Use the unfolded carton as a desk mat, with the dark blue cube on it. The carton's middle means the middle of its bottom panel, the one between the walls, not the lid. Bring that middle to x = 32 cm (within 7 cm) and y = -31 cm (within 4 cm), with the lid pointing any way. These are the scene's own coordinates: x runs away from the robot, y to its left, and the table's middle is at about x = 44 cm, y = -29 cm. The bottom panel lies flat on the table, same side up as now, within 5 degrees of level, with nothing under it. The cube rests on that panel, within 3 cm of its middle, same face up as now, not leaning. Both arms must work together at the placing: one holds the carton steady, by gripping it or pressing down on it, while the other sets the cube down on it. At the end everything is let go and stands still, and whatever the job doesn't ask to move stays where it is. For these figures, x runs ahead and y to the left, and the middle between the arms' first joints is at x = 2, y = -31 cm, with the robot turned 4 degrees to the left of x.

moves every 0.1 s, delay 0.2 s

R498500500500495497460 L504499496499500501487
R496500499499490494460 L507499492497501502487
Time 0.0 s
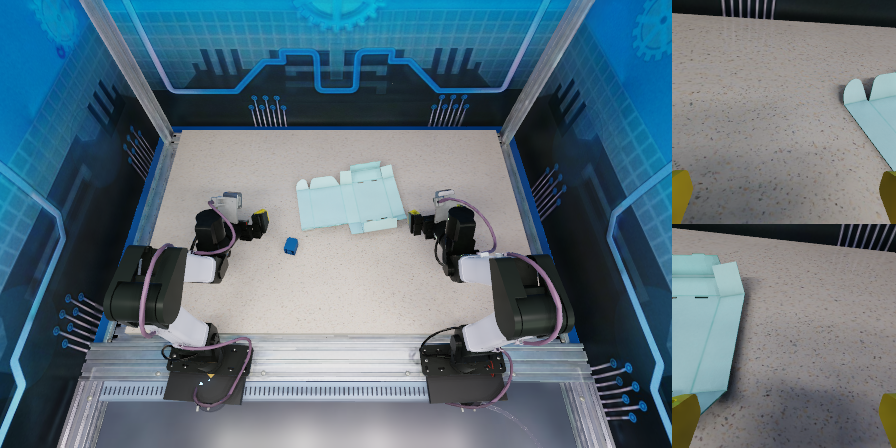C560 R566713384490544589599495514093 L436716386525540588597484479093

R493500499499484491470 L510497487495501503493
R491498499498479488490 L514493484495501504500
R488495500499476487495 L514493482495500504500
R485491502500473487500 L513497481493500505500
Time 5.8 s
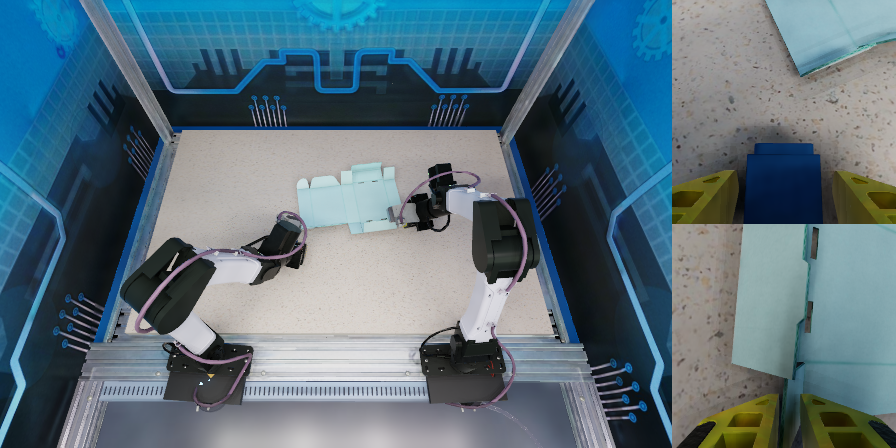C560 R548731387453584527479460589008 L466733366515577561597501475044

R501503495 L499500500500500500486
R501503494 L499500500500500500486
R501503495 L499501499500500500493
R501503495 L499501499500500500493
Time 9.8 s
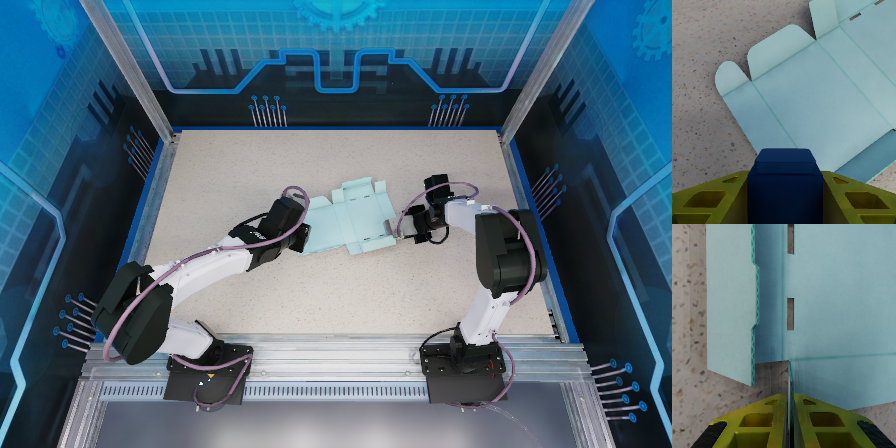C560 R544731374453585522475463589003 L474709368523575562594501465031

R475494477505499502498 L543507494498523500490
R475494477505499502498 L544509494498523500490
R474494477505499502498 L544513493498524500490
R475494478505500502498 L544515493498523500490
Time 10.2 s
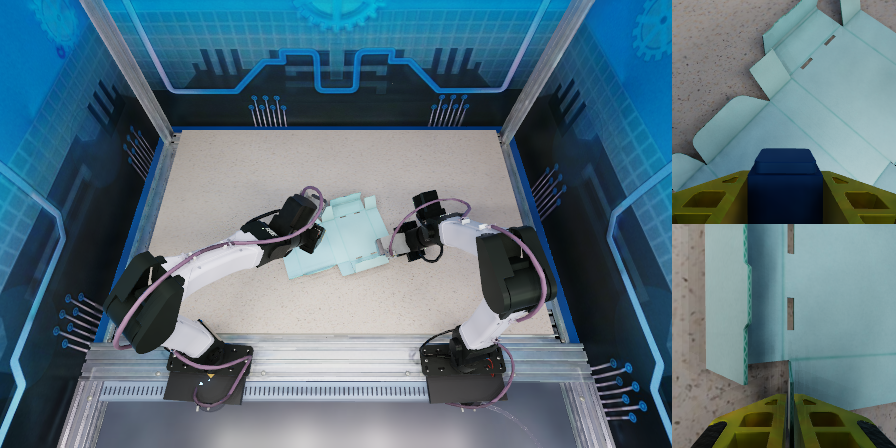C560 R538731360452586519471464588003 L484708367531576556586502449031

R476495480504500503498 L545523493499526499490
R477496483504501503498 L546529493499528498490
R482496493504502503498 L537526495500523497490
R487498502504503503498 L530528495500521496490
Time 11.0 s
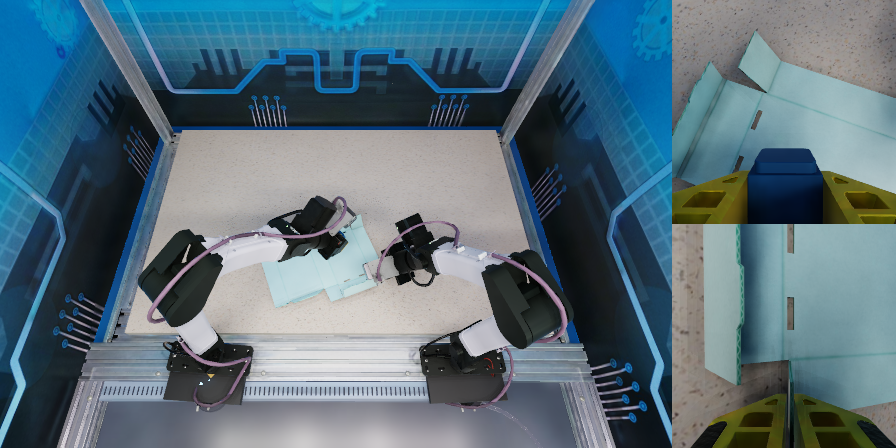C560 R529731346451586518467463587003 L501719366547578541565502424031

R494501509503502502498 L508529492499509498490
R494501509503502502498 L506530493498507498490
R494501509503502502498 L505529492498507499490
R494501509503502502498 L505527492498506499490
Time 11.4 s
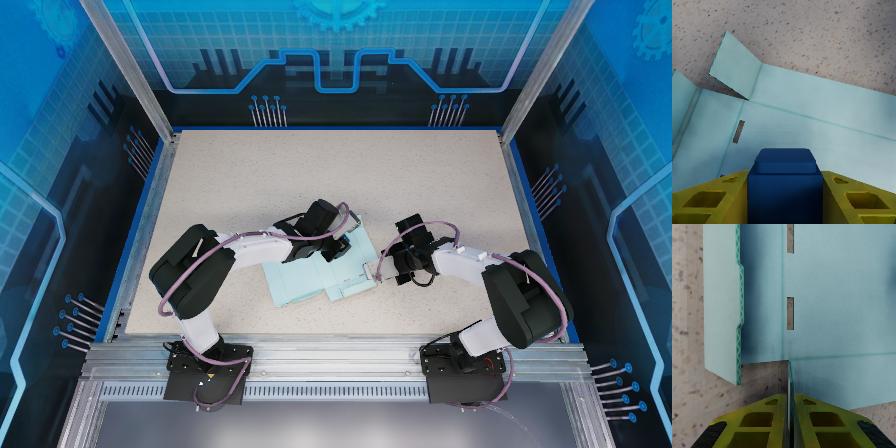C560 R529731346451585518467463587003 L503723366550577539559502420031

R494501508503502501498 L504523492498506499490
R494501508503502501498 L504524492498506499490
R494501508503502501498 L503526491497506499490
R494501509503502501498 L503528490497506499490
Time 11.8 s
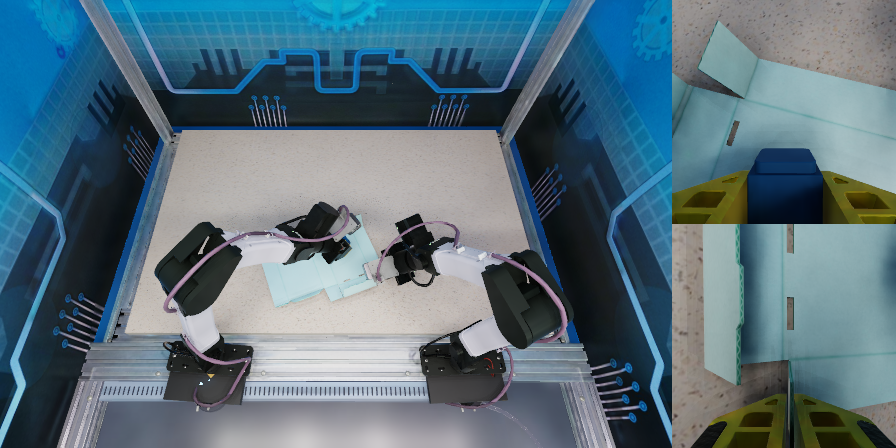C560 R529731346451585518467463587003 L504726367551577539559502419031

R494501509503502501498 L503526490497506499490
R494501509503502501498 L503522490497505499490
R494501509503502501498 L503518491497505499490
R495501508503501501498 L503518490497505499490
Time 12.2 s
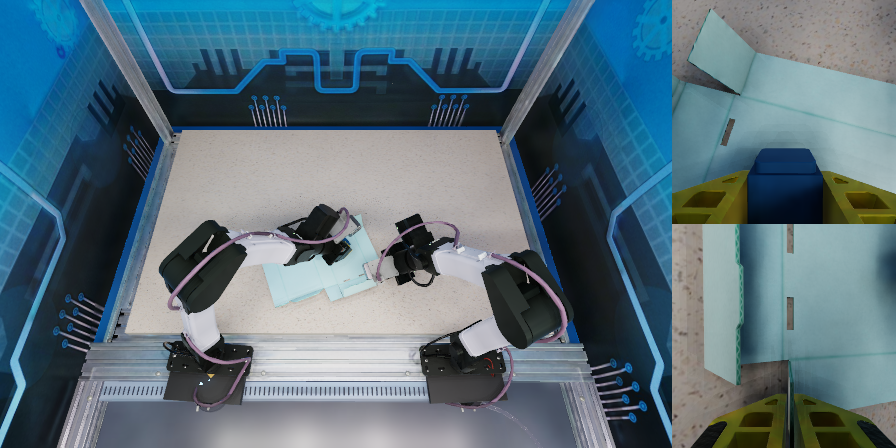C560 R529731346451585518467463587003 L504729367551577539559502419031

R497501507 L502518490497505499490
R498501505 L502518490497505499490
R499501505 L501516492497505500490
R499501505 L501510494498504500490
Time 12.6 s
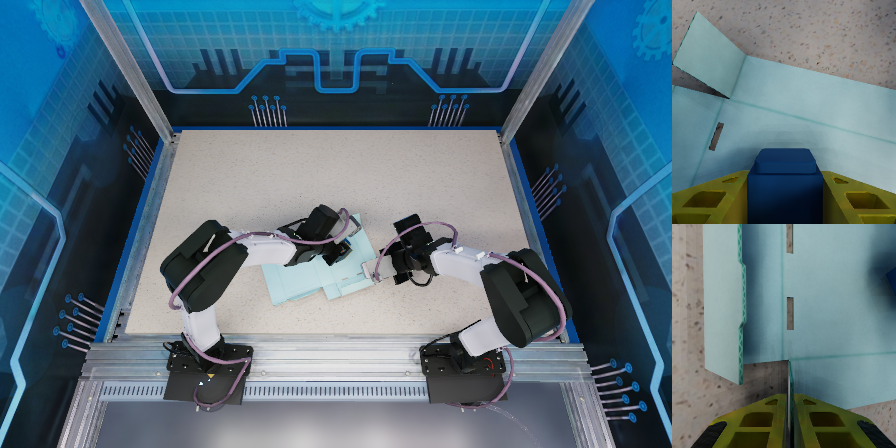C560 R528731347450585520468461586003 L504730366552577538558501419031

R499501504 L499510494498503501490
R499501504 L497511494498502502490
R499500504 L496510494497501502490
R499500504 L496511494497500503490
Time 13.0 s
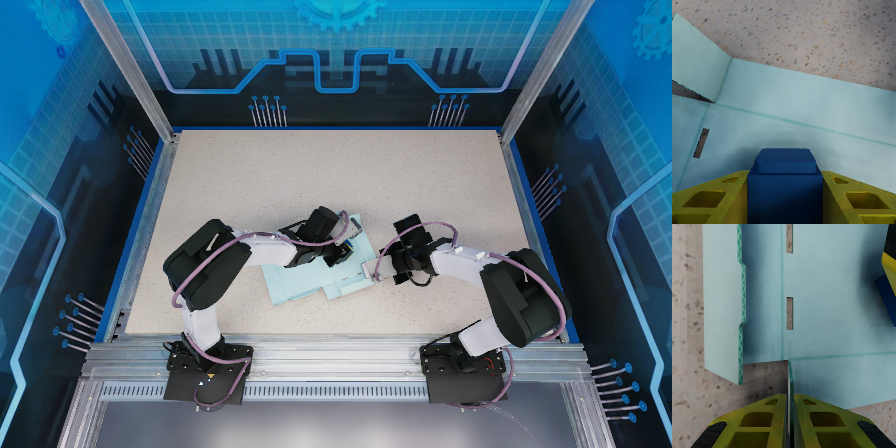C560 R528731347450585520468461586003 L506730366555575537555500417031

R499501504 L495510494497500503490
R499501504 L495510495497500503490
R499500504 L494510496497500503490
R499500504 L494510495497500503490
R499501504 L495510495497500503490
R499500504 L496505495493500510490
R499500504 L498501496489500516490
R499500504 L496502494487500520490
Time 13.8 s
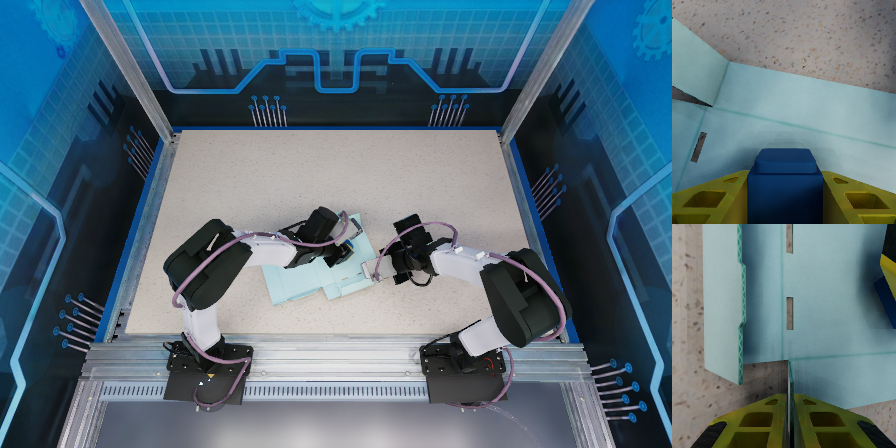C560 R528731347450585520468461586003 L506730366556574537555500416031

R499500504 L492503490487499521490
R499500504 L488503486490499520490
R499500504 L488504487492498517490
R499500504 L487505490495498513490
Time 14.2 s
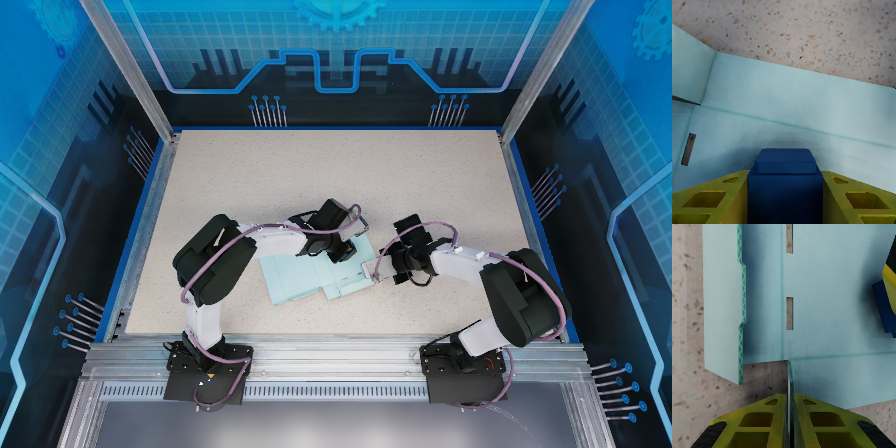C560 R528731347450584520468461586003 L507731366545585527553498415031

R499500504 L489504494497498510490
R499500504 L489503494497498508490
R499500504 L489503495497498508490
R499500504 L489503495497498508490
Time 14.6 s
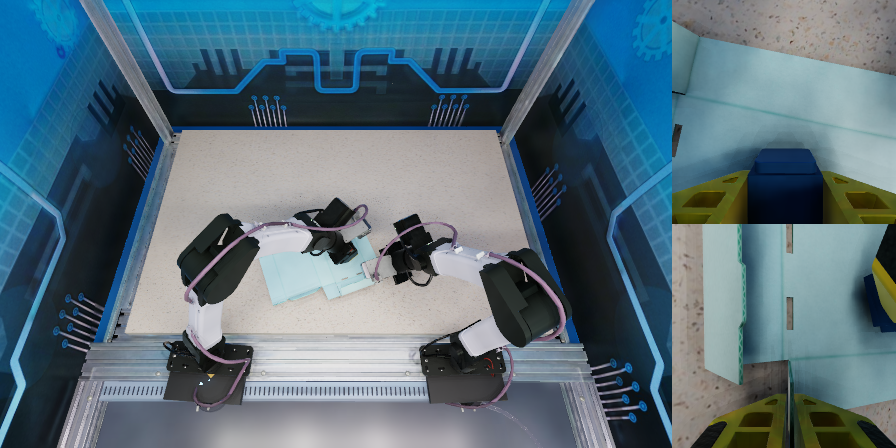C560 R528731347450584520468461586003 L507732364541588524553499415031

R499500504 L489503495497498508490
R499500504 L489503495498498508490
R499500504 L490503495498498507490
R499500504 L491502496498498506490
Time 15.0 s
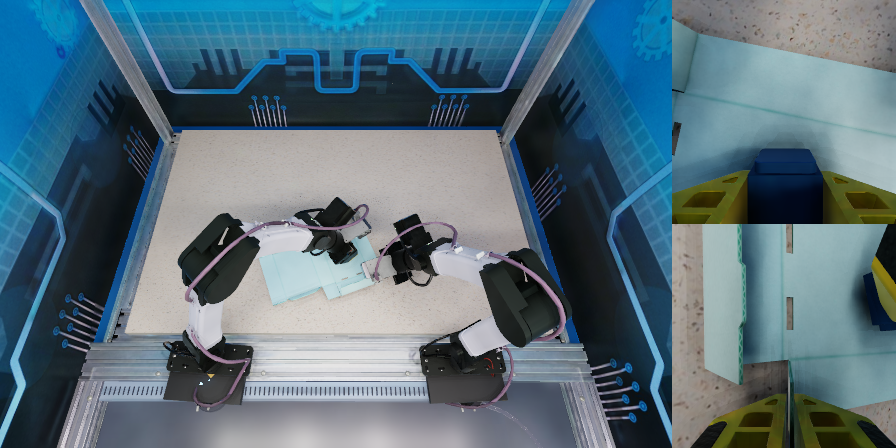C560 R528731347450584520468461586003 L507732364539589523553499415031

R499500504 L493502497498498504490
R500500504 L495501498499498502490
R500500504 L497501499
R499500504 L497501499
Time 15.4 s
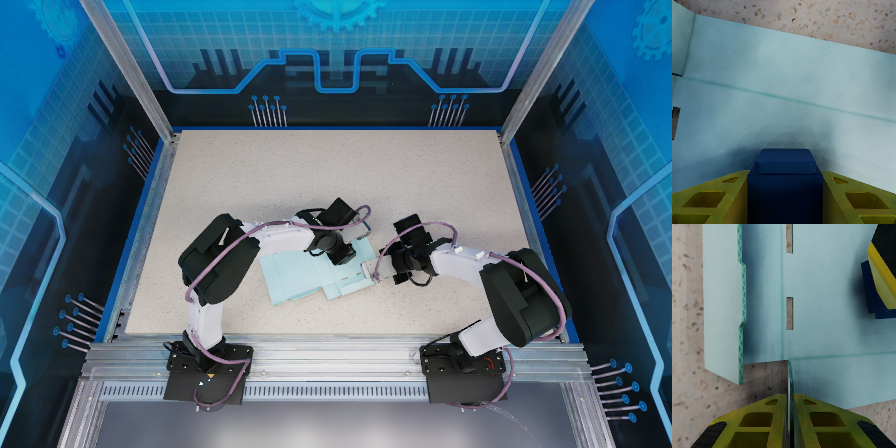C560 R528731347450584520468461586003 L505732363535591522553500415031

R500500504 L497501500
R500500504 L498501499
R500500504 L498501499
R499500504 L498501499
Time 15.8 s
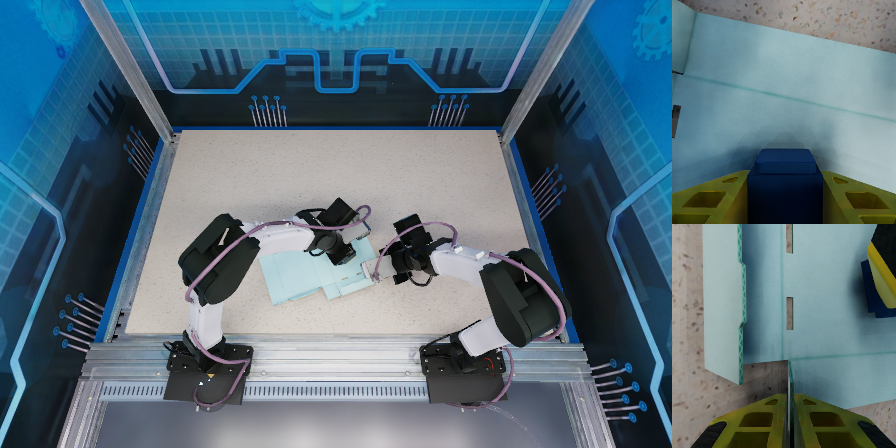C560 R528731347450584520468461586003 L505732363534591523554500416031

R500500504 L498501499
R500500504 L498501499
R499500504 L498501499
R499500504 L498501499
R500500504 L498501499500500501531
R499500504 L498501499500500501531
R500500504 L502498501500500499519
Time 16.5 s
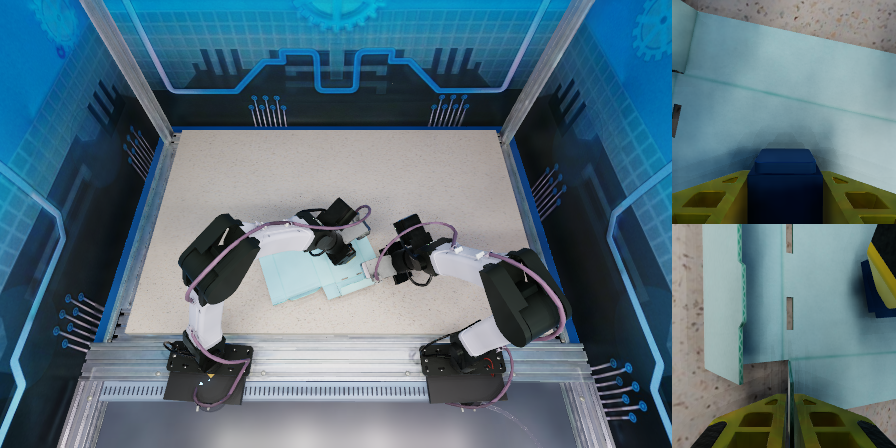C560 R528731347450584520468461586003 L504733363533592522555501416036

R500500504 L511491507503501494500
R500500503 L514489509504501493500
R500500503 L514490509504501493500
R500500504501501500540 L512480508504501494500
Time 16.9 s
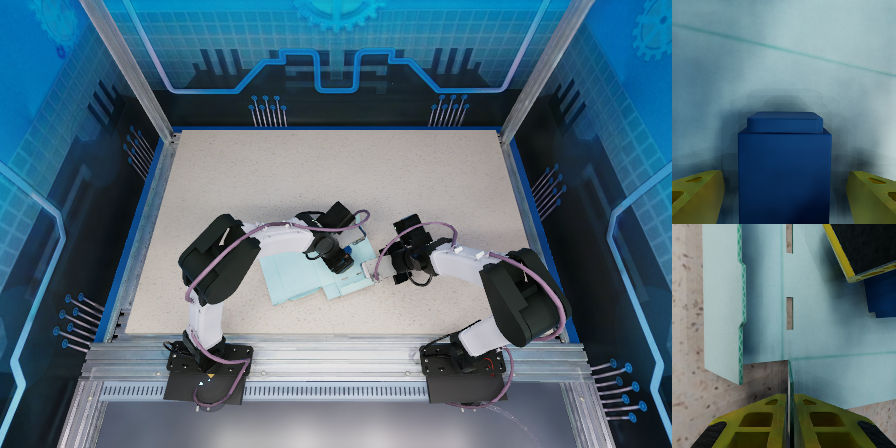C560 R528731347450584520468461586003 L501735360528594519555501417061

R500500504501501500540 L508471506503501495500
R500491503501500501527 L503458502503501495500
R501483502 L498446499502501496500
R502482500 L495447497502501496500
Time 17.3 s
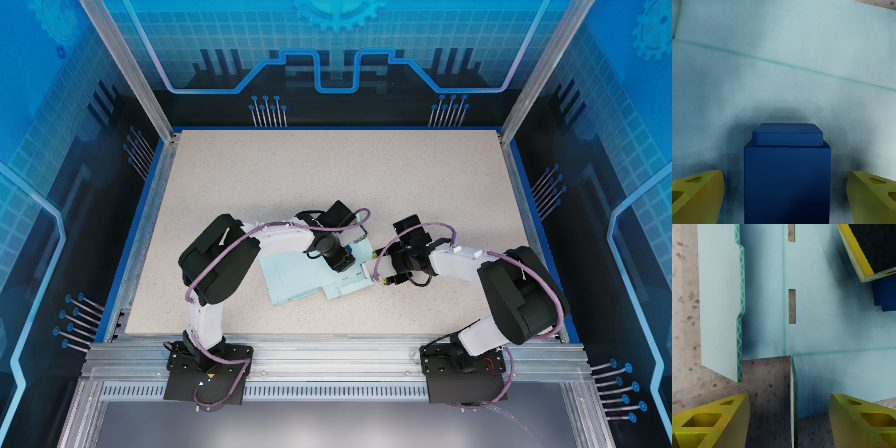C560 R528732348452585521469461587041 L502734361529593521555502417061

R507463498 L489442494501501497500
R511443497502499503500 L480443489
R519426498504499504500 L471441486
R524419496505498504500 L466439486
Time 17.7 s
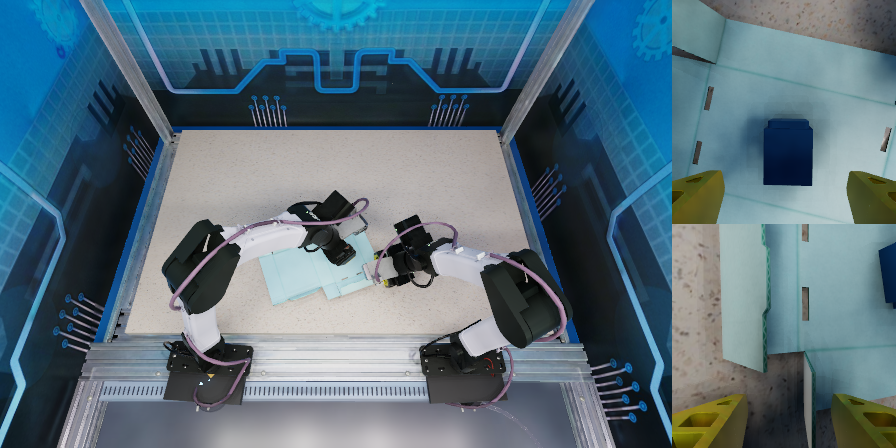C560 R530732346453586518468464588043 L502722361532592524555502417061

R517441491502497504500 L474455489
R507465487499495504500 L483473491498503500500
R498482487498494504500 L492488492497503500500
R495483492500495505500 L494492494498503500500
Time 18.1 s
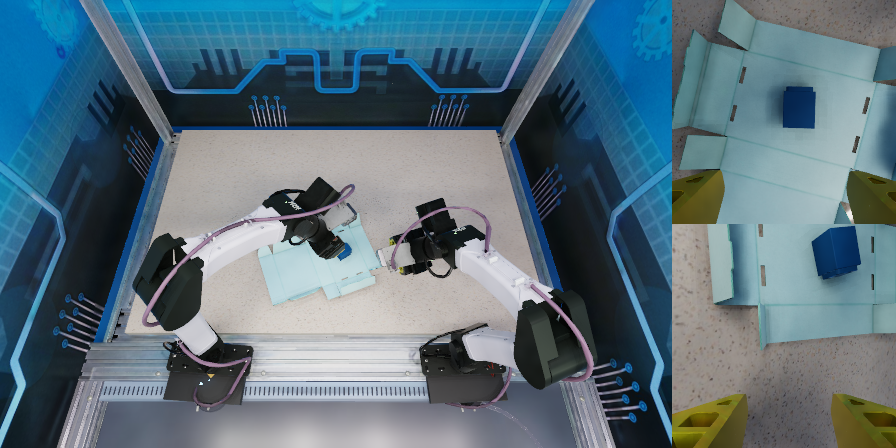C560 R538713347455586525472460587043 L494706359532591525557503418061

R493480497502495506500 L496490496499503499500
R492479500503496507500 L497490497499503498500
R492479502504496507500 L498490499
R494483503504498505500 L499489500
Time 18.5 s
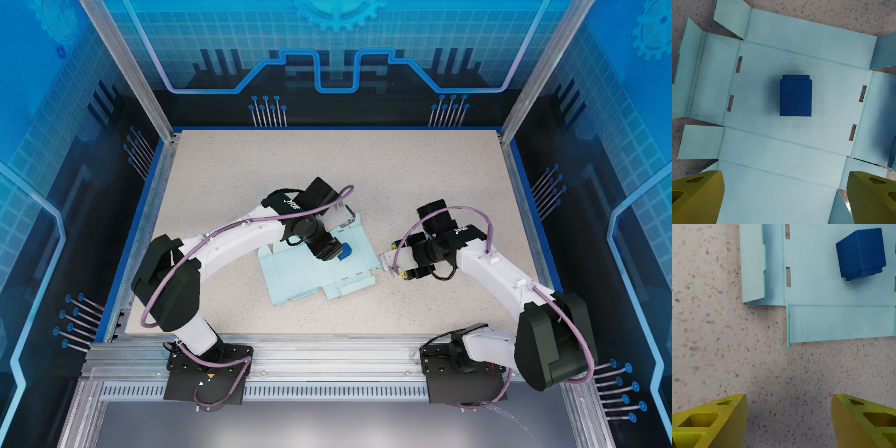C560 R539713344455587520469464588043 L493706357531592522556501417061

R497490502502499503500 L501491500
R499497501 L501495500
hold
hold
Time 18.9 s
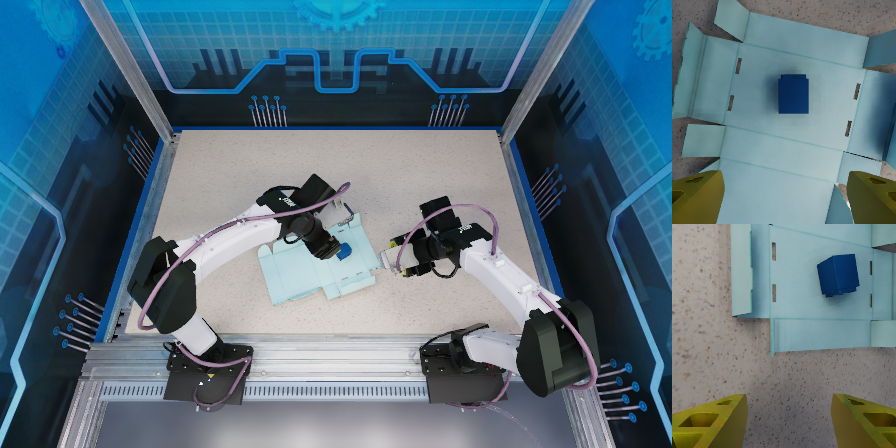C560 R537709344450584521469460586043 L492703357533592522554500416061

hold
hold
hold
hold
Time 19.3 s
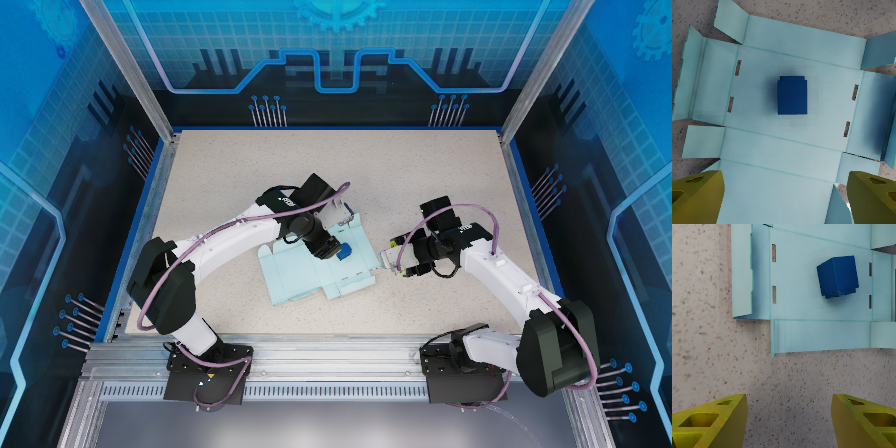C560 R537708344450584521469460586043 L492703357534592522554500416061

hold
hold
hold
hold
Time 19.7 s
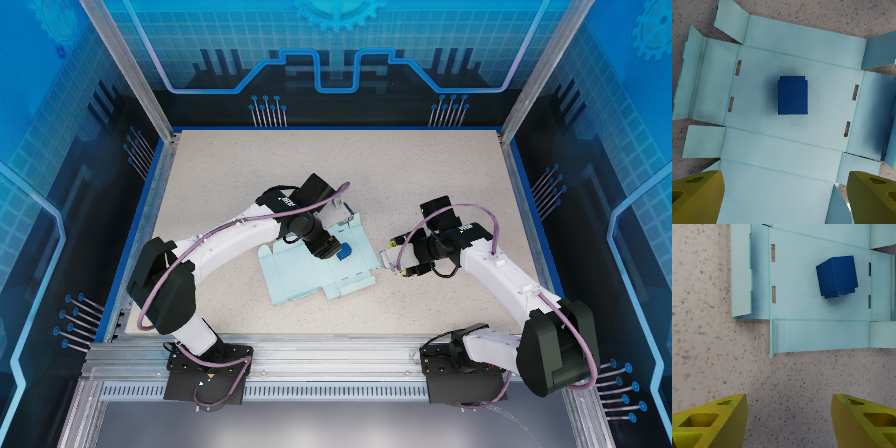C560 R537708344450584521469460586043 L492703357534592522554500416061

hold
hold
hold
hold
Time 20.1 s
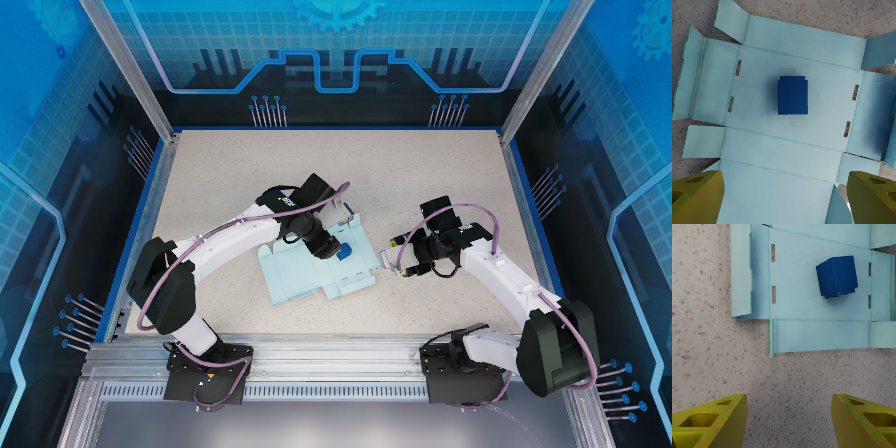C560 R537708344450584521469460586043 L492703357534592522554500416061

done
